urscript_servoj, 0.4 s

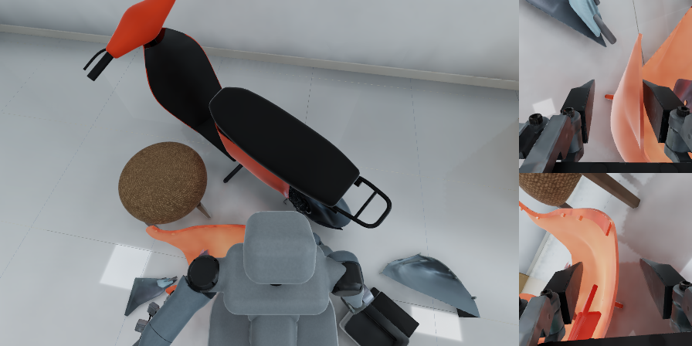R joints -71 69 1 76 39 -19 -49, 284 72 140, 21 95 -24, 52 -32 -79, 51. L joints 154 -54 -44 -95 -112 -6 29, -29 494 155, 63 7 -77, 74 -35 57, 37. Camera -104 29 1587, 47 2 -88, 0 -100 -2
servoj([-1.2425, 1.2082, 0.0142, 1.3256, 0.6788, -0.3278, -0.8547]) # right
rq_move(128) # right
servoj([2.6901, -0.9411, -0.7733, -1.6537, -1.9612, -0.1053, 0.5037]) # left
rq_move(161) # left

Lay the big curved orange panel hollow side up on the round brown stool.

servoj([-1.1944, 1.2967, -0.0262, 1.2552, 0.6441, -0.3165, -0.8104]) # right
rq_move(151) # right
servoj([2.4924, -1.2317, -0.6359, -1.6659, -1.8089, -0.5288, 0.4512]) # left
rq_move(160) # left
